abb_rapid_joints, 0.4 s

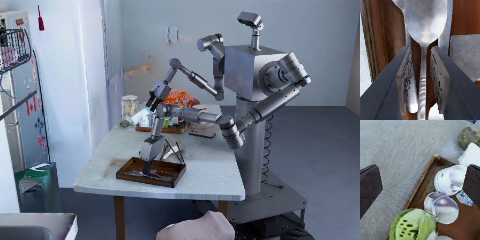R joints 84 -102 -60 -133 24 94 -6, 372 -440 154, 56 0 -83, 1 -100 0, 78. L joints 25 85 -28 -74 -52 76 -34, 551 115 38, 25 -3 -97, -63 -76 -14, 16. Camera 936 1614 847, -32 -88 -34, -94 34 0
T_ROB_R: MoveAbsJ [83.8,-102.5,-60.1,-133.5,24.0,93.8,-6.3], vmax, fine, tool0;
T_ROB_R: g_MoveTo 77.9;
T_ROB_L: MoveAbsJ [25.2,85.2,-27.6,-73.8,-51.9,75.5,-33.6], vmax, fine, tool0;
T_ROB_L: g_MoveTo 16.4;

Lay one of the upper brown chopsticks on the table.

T_ROB_L: MoveAbsJ [24.6,83.1,-28.3,-75.8,-54.2,74.9,-25.3], vmax, fine, tool0;
T_ROB_L: g_MoveTo 16.3;
